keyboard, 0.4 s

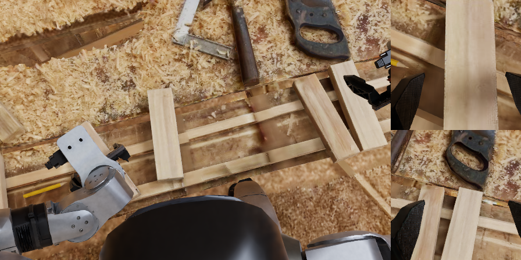R 289 613 209, -33 74 58, 89 3 46, 81. L -179 698 63, -32 89 33, 79 6 61, 79. Camera 738, 0 99 17, 100 0 0

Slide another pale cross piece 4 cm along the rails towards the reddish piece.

L> f12 x47
